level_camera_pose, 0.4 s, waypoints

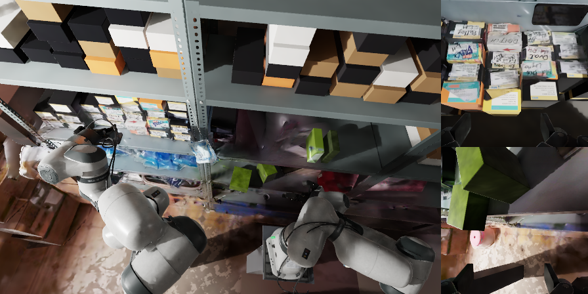R 434 1390 436, -58 76 29, 79 61 -2, 89. L -463 835 565, 6 52 85, -100 0 7, 89. Camera 1520, 2 87 49, 100 -2 0
R608848359442576529579561498089 L384709391506552585400500507089

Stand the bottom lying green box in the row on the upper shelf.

R583857348412548505548588494089
